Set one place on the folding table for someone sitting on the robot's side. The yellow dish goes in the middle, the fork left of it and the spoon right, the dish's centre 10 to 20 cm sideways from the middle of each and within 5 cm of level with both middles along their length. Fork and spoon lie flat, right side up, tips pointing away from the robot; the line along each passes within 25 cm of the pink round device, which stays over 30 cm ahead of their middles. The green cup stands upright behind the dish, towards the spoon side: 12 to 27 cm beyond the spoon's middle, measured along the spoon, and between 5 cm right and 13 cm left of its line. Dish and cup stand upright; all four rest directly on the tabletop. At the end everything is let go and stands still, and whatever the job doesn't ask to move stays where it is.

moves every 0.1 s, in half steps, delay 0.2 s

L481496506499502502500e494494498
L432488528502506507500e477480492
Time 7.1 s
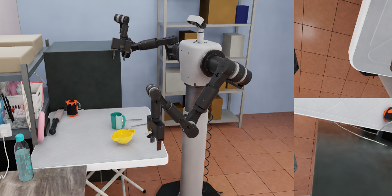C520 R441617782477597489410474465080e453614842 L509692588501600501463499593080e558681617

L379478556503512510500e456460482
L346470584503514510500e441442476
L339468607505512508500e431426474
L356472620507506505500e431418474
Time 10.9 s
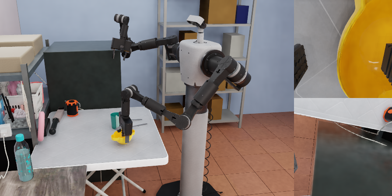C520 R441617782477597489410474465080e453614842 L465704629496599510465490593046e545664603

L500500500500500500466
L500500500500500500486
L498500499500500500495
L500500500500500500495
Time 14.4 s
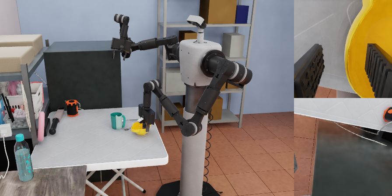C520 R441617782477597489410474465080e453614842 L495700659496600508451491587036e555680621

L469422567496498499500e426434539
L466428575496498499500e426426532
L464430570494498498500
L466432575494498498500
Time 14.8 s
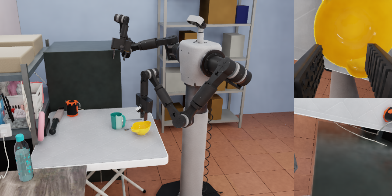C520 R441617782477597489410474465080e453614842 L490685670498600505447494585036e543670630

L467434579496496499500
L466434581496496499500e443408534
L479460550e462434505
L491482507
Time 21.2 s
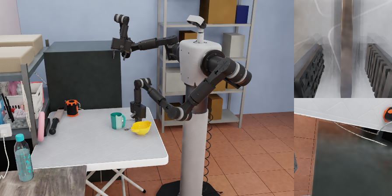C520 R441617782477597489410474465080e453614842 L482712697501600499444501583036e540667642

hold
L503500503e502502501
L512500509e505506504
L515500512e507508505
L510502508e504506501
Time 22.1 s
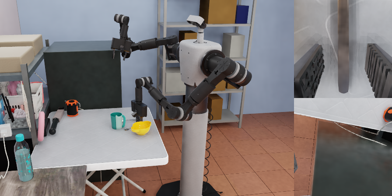C520 R441617782477597489410474465080e453614842 L483711699500600499444501583036e540668642

L494508498e501502498
L486524491e502502494
L487528489e503504492
L495514492e502502494
L499504497
hold
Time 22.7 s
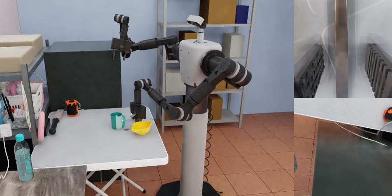C520 R441617782477597489410474465080e453614842 L482715698500600499444501583036e540668642

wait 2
L500482500
L500466500
L497476501
L497492501
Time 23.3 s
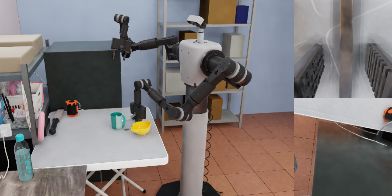C520 R441617782477597489410474465080e453614842 L482713697501600499444501583036e540668642

hold
hold
L512500509e506508502
L534502523e516518510
L537500526e516518510
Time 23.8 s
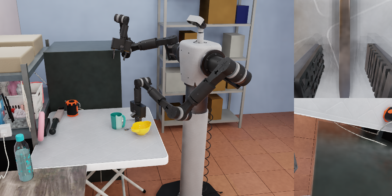C520 R441617782477597489410474465080e453614842 L482711698501600499444501583036e540668642

L524502517e511512506
L507500505
hold
hold
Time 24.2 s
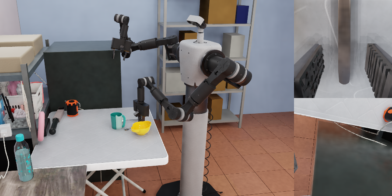C520 R441617782477597489410474465080e453614842 L487711701501600499444501583036e541669643

hold
L486502491e496494494
L458502474e484482486
L452500469e480478484
L473496481e488486491
L492498493
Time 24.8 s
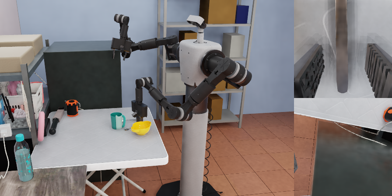C520 R441617782477597489410474465080e453614842 L481712698501600500444501583036e540668643

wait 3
L504508501e504506500
L507524505e511512500
L509528505e511514498
L506516500e507508498
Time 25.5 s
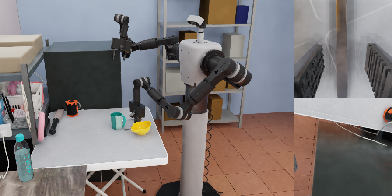C520 R441617782477597489410474465080e453614842 L481713698500600500444500583036e539667642

L503504499
hold
hold
hold
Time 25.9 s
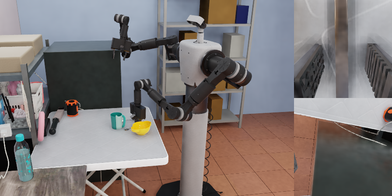C520 R441617782477597489410474465080e453614842 L481715698501600500444501583036e540668642

L500500500500500500465
L500500500500500500465
L500500500500500500481
L500500500500500500491
L500500500500500500491
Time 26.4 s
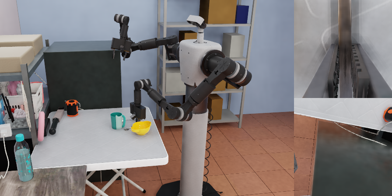C520 R441617782477597489410474465080e453614842 L481715698501600500444501583010e540668642

L500500500500500500491
L524480517
L548460533
L537436505501506503491
L519422471501512503491
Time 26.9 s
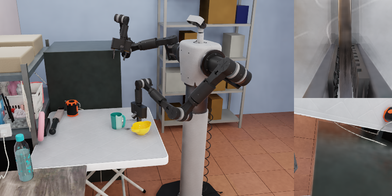C520 R441617782477597489410474465080e453614842 L486711700501600499443501582010e541668641

L509420446501512503491
L511424436500512500491
L513430430500512500491
L513430430501512503491
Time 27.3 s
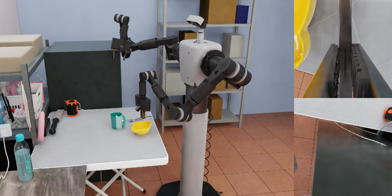C520 R441617782477597489410474465080e453614842 L491696692501600499451501587010e540667637

L516432427499512502491
L514434426499512502491
L514436426501512503491
L515436425500512500491
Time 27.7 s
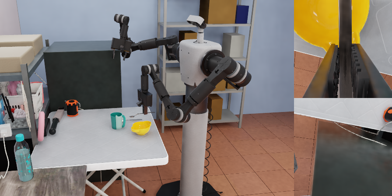C520 R441617782477597489410474465080e453614842 L495682677501600499460501592010e538664628

L516436423500512500491e488466440
L515434425501510503491e488462434
L507460452
L499488485
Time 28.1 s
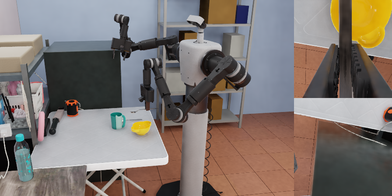C520 R441617782477597489410474465080e453614842 L499669662501600500468500595010e536659619

hold
hold
L497512497e505508498
L490544488504502500491e524532492
L483588470507502498491e549562484
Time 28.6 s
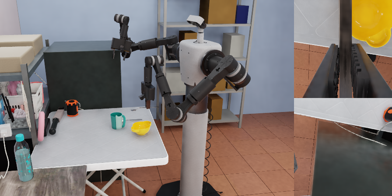C520 R441617782477597489410474465080e453614842 L498667660499600500469500595010e538660615

L486626452506500496491e573584480
L493650438503502497491e590592480
L505658427499504497491e599590481
L518650423494506498491e596578482
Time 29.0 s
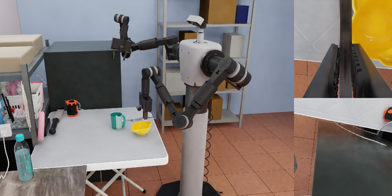C520 R441617782477597489410474465080e453614842 L494690651499600504473496596010e549672612

L524622434492506497491e581558487
L522578457493502495491e551536493
L513534483e522514498
L505510498
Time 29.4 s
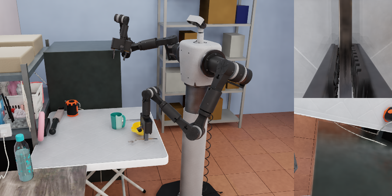C520 R441617782477597489410474465080e453614842 L497714638501600500476500597010e563684609

hold
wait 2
L501500498500500500526
L500500500500500500526
L500500500500500500516
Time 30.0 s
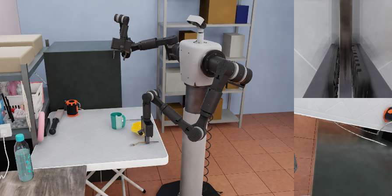C520 R441617782477597489410474465080e453614842 L497715638501600499476501597019e565685609

hold
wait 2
L500476500
L500452500
L492424482
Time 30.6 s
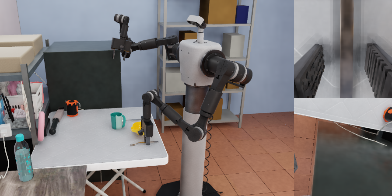C520 R441617782477597489410474465080e453614842 L498714637502600499476502597035e564684609

L486408463
L481406448
L479408441
L486446463
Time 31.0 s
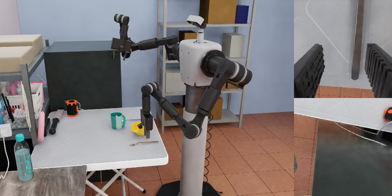C520 R441617782477597489410474465080e453614842 L496697631502600499476501597035e558679607

L492482488
hold
hold
R499496497499496502500e499494502
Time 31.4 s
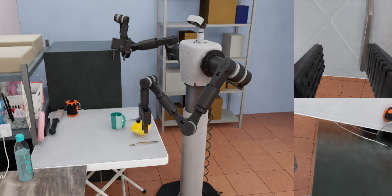C520 R441617782477597489410474465080e453613843 L494690626500600499475501597035e554674605

R499488491502488507500e500476511
R500476483504478512500e502452522
R502464477506468519500e505432532
R506458477507460522500e512416543
R509458480509456522500e520404554
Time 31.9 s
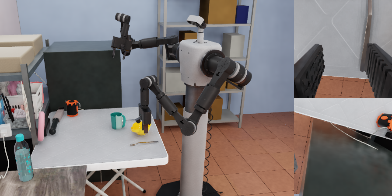C520 R441613778471595486419468451080e454605847 L494690626500600499476501597035e554674605

R512460485511456523500e530398562
R515464493511458523500e541398568
R517470500509460521500e550402572
R519476507507462515500e558412575
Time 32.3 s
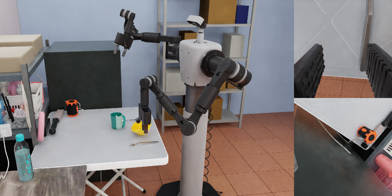C520 R444605773462590480447461425080e459587858 L494690626500600499476501597035e554674605

R517480513506466513500e562424574
R515484516502472511500e564436568
R513488516500478511500e560450563
R509490516499484508500e552464551
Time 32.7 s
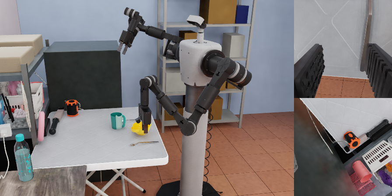C520 R449602773460587472474460412080e470571872 L494690626500600499476501597035e554674605

R508492514498488506500e541476539
R503494510499494504500e525488524
R500498504e510494508
hold
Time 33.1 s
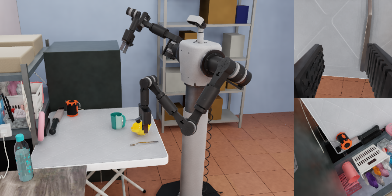C520 R450601776459585468484458411080e478565880 L494690626500600499476501597035e554674605

hold
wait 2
R501508492501498496500e496500494
R500534466506492489500e481496472
R501570434511484481500e463490439
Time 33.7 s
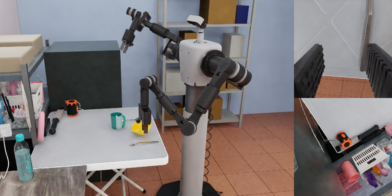C520 R450601776460586468484458410080e478564878 L494690626500600499476501597035e554674605

R506610408516478474500e447492408
R510644393520476469500e436496378
R517674385523474466500e433504352
R523700387526474469500e436514332
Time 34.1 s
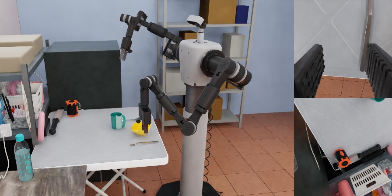C520 R451621758480594471491469405080e469564862 L494690626500600499476501597035e554674605

R526716395527476474500e446528316
R530722407527476480500e460540308
R530718419523474489500e478550311
R527702431520474497500e495554317
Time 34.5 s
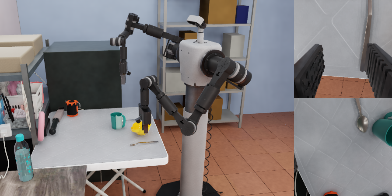C520 R455663736502599486504486401080e460568829 L494690626500600499476501597035e554674605

R522678440516474502500e511556331
R519648443513474505500e520554352
R517616449510476508500e526548377
R513582458504482508500e524536411
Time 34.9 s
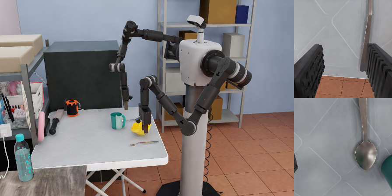C520 R458700722503600498523497403080e459578797 L494690626500600499476501597035e554674605

R510548474502488505500e517522449
R505520491e508510479
R503504497
hold
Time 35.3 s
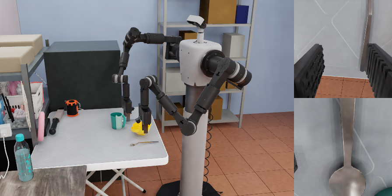C520 R460711716500600500531500405080e463584783 L494690626500600499476501597035e554674605

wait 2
R502502501
R503504499
R504504500
R504504500
R504502500e492514510
R504504500500498500500e491516512
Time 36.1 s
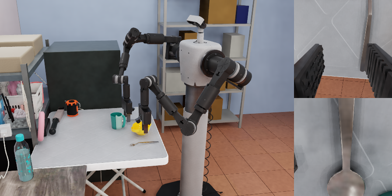C520 R461712716500600500532500405080e463585782 L494690626500600499476501597035e554674605

R505504498
R504504500
R504504500
R504504500
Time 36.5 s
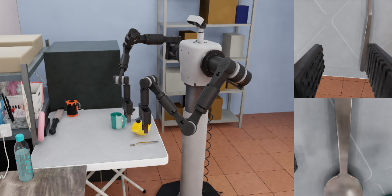C520 R461712716499600500533500405080e462586783 L494690626500600499476501597035e554674605

hold
R502502501e493514512
R502504501e491516514
R502506501
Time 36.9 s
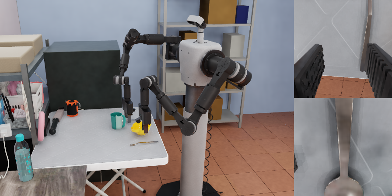C520 R462713716499600500533500406080e462587783 L494690626500600499476501597035e554674605

R499506502
R500504500
R500504500
R500506500
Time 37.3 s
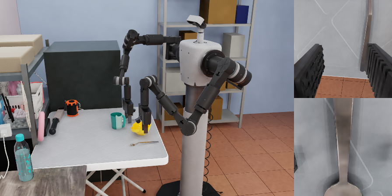C520 R462714716500600500533500406080e461589784 L494690626500600499476501597035e554674605

R500506500
R498504499e494516511
R497504501e493518512
R500506500
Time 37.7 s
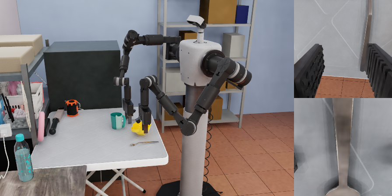C520 R462715716499600500533500406080e461590784 L494690626500600499476501597035e554674605

R500506500
R500504500
R500504500
R498506499
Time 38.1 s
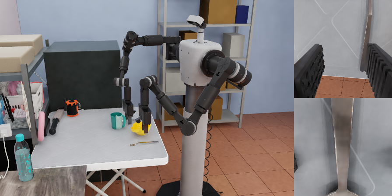C520 R463716716500600500533500406080e460592785 L494690626500600499476501597035e554674605

R500500500
R500500500
R500500500
R499496502
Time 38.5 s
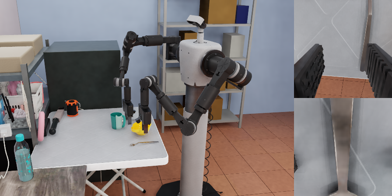C520 R463716716500600500533500405080e460592785 L494690626500600499476501597035e554674605

R499496502
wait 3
R498498499500500500460
R500496500500500500460
R500496500500500500460
